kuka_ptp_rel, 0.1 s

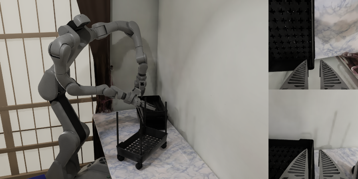R joints -60 12 -49 -78 -6 -14 -25, 455 259 205, 81 39 -43, 45 -89 3, 35. L joints -59 62 155 -116 -53 65 -19, 266 472 201, -21 32 -92, -90 -44 6, 39. Camera 972 -1612 1061, -32 88 -34, 94 34 0

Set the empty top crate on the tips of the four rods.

R: PTP_REL {A1 2.04, A2 0.02, A3 -0.97, A4 3.46, A5 1.94, A6 2.13, A7 -0.85}
R: GRIP(36.1)
L: PTP_REL {A1 2.08, A2 -0.52, A3 -0.85, A4 1.41, A5 -0.17, A6 -0.90, A7 0.65}
L: GRIP(39.8)
